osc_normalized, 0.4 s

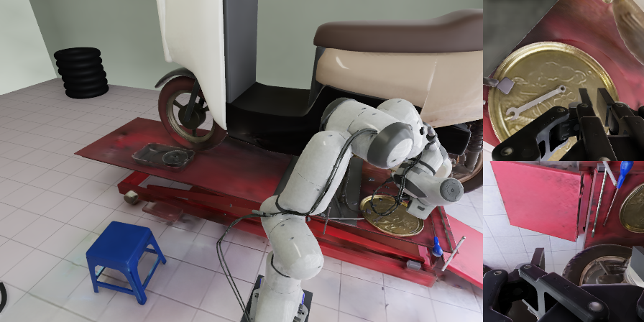R 348 -382 397, 49 1 -87, 0 100 2, 89. L 532 -45 165, 73 11 -67, 41 -86 31, 15. Camera -527 258 900, 78 31 -54, 37 -93 0

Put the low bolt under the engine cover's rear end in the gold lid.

[0.000, 0.000, 0.000, 0.000, 0.000, 0.000, -1.00, 0.038, -0.165, 0.038, 0.309, -0.245, -0.217, 0.64]
